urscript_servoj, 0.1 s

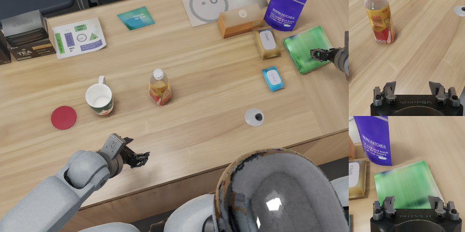R joints -54 30 7 83 72 -41 14, 562 -511 78, 61 -7 -79, -12 -99 -1, 65. L joints 76 -17 -2 -129 -53 41 -1, 333 156 106, 38 -44 -82, -76 -65 -1, 66. Camera -23 119 1288, 34 -7 -94, -19 -98 0
servoj([-0.9427, 0.5238, 0.1228, 1.4568, 1.2527, -0.7103, 0.2358]) # right
rq_move(91) # right
servoj([1.3291, -0.3021, -0.0263, -2.2493, -0.9230, 0.7093, -0.0145]) # left
rq_move(91) # left

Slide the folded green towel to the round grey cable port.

servoj([-0.9215, 0.5347, 0.1100, 1.4326, 1.2345, -0.7108, 0.2224]) # right
rq_move(92) # right
servoj([1.3278, -0.3016, -0.0244, -2.2487, -0.9229, 0.7103, -0.0175]) # left
rq_move(93) # left
